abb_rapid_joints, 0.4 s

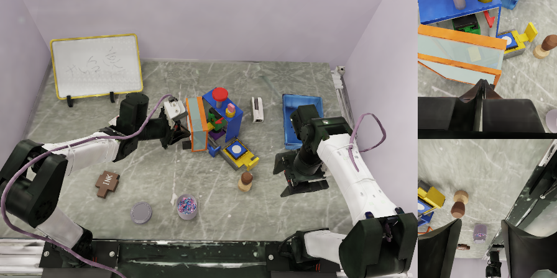R joints 9 71 61 -81 1 87, 171 -244 147, -2 -2 -100, -98 -21 2, 63. L joints -28 92 47 18 37 17, 330 25 136, 35 -87 -34, -93 -37 0, 0. Camera -175 -14 938, 52 -3 -86, 1 -100 4
T_ROB_R: MoveAbsJ [9.1,71.4,60.6,-81.1,1.0,87.5], vmax, fine, tool0;
T_ROB_R: g_MoveTo 63.1;
T_ROB_L: MoveAbsJ [-28.1,91.9,46.8,17.9,37.1,17.4], vmax, fine, tool0;
T_ROB_L: g_MoveTo 0.0;

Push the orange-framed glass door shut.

T_ROB_R: g_MoveTo 63.6;
T_ROB_L: MoveAbsJ [-36.3,93.8,48.9,22.0,21.8,9.5], vmax, fine, tool0;
